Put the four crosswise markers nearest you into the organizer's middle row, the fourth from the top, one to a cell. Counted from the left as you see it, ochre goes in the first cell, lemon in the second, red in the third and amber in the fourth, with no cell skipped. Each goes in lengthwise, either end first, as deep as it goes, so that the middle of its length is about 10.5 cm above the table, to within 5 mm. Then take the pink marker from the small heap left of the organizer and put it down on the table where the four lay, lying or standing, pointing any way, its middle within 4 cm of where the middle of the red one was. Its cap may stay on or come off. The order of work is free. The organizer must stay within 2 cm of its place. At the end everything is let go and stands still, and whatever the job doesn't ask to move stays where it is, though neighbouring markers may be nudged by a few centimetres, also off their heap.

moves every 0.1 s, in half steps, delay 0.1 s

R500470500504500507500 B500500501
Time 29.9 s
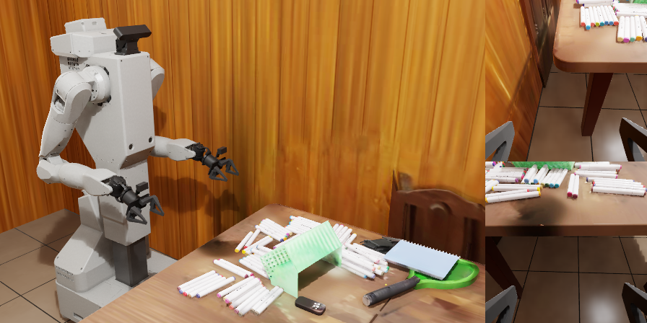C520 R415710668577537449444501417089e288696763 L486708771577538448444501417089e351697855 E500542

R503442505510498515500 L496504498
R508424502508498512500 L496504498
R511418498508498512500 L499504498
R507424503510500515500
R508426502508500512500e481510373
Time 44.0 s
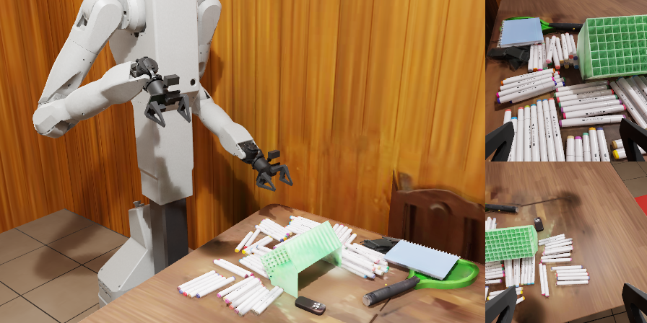C520 R449600612551563441424502435089e331617675 L538684684559538429423501436089e438623797 E500542

B520500492
B520500492
B520500492
B515500494
B510499497
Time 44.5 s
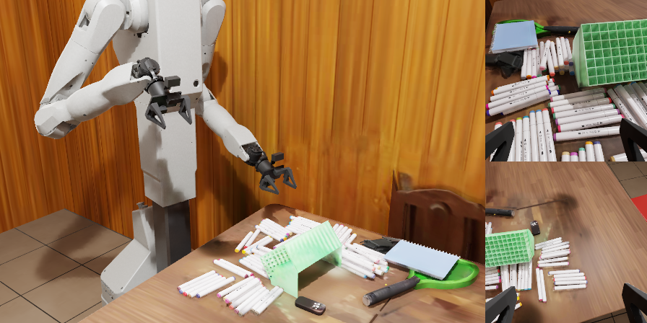C520 R451600607550563440422502437089e334617673 L541684677558538428422501438089e442623792 E500542

hold
hold
hold
hold
E541620
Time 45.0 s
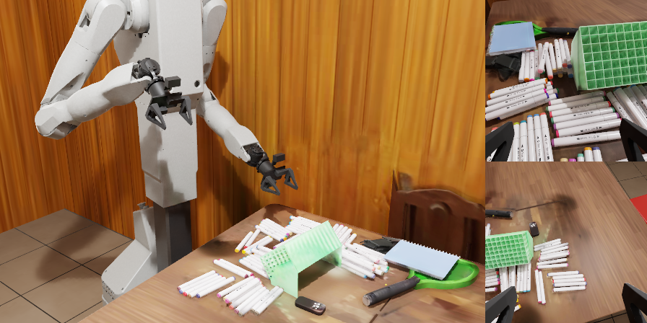C520 R451600606550563440422502437089e335617672 L542683675558538427421501438089e444623791 E501545

E541620
E522577
E500517
hold
hold
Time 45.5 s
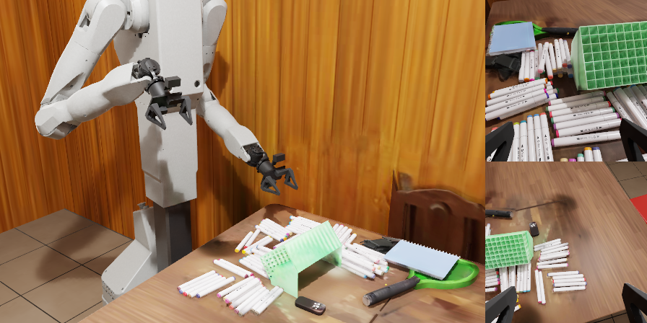C520 R451600606550563440422502437089e335617672 L542683675558538427421501438089e444623791 E508566

L497498497e503498500
L492496486500506500500e508498500
L486494470500512500500e520500501
L481492455500516500500e534502501
L475490444500520500500e545504502
L468492439501526501500e554504502
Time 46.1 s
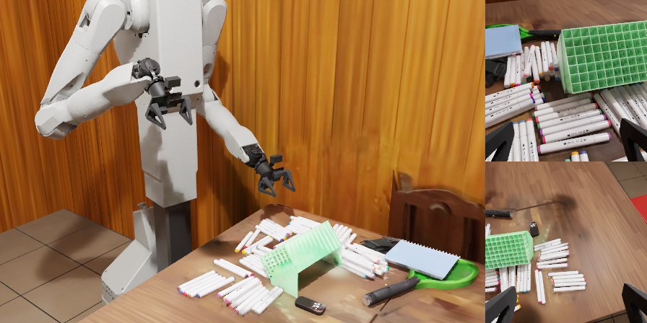C520 R451600606550563440422502437089e335617672 L537683668551537423416501445089e448623791 E508566

L463496439503528500500e562502502
L457498442504530499500e569500504
L453502446507534499500e575498504
L452508454510536499500e580496505
L453512464511536498500e585494503
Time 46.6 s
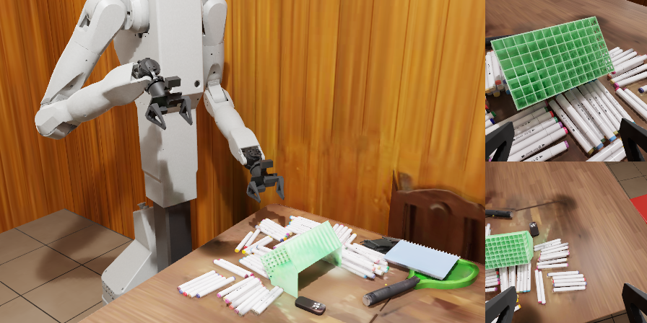C520 R451600606550563440422502437089e335617672 L524683653528540413405501470089e463624792 E508566

L456518476511536498500e586490505
L457526488514534498500e586486505
L463532504517532498500e588482506
L468534516519532496500e588478506
L478538526520532495500e585476506
